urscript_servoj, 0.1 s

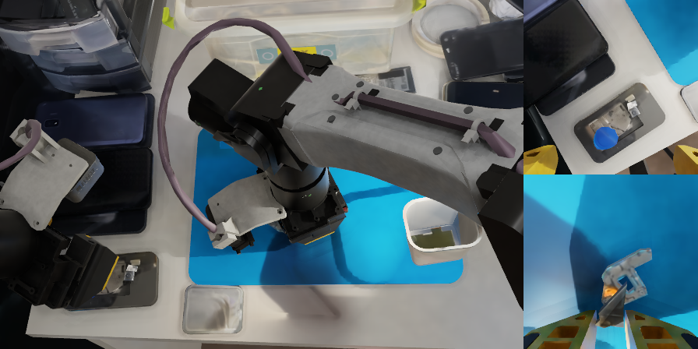R joints 55 135 107 -63 1 -61, 263 55 15, 0 -1 -100, 91 42 0, 16. L joints -2 52 40 -57 10 25, 195 275 122, 35 -18 -92, -48 -88 -1, 70. Camera -1 -2 702, 41 15 -90, 6 -99 -13
servoj([0.9544, 2.3556, 1.8743, -1.0967, 0.0126, -1.0578]) # right
rq_move(211) # right
servoj([-0.0376, 0.9111, 0.6999, -0.9972, 0.1776, 0.4322]) # left
rq_move(66) # left

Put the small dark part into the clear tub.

servoj([0.9516, 2.3564, 1.8676, -1.0892, 0.0127, -1.0607]) # right
rq_move(222) # right
servoj([-0.0252, 0.9102, 0.7383, -1.0145, 0.2135, 0.4602]) # left
rq_move(65) # left
